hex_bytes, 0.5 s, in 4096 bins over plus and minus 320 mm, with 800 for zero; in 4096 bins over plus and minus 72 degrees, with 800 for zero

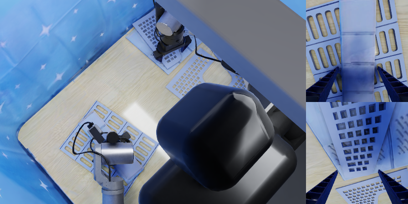R 80 1120 524, -1 100 0, 89 1 46, 103. L -171 1135 128, -20 95 23, 75 0 66, 103. Camera 1156, 0 96 27, 100 0 0

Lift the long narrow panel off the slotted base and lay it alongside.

8008008008008008000007FD7FF7FE80D7FD7F94C5
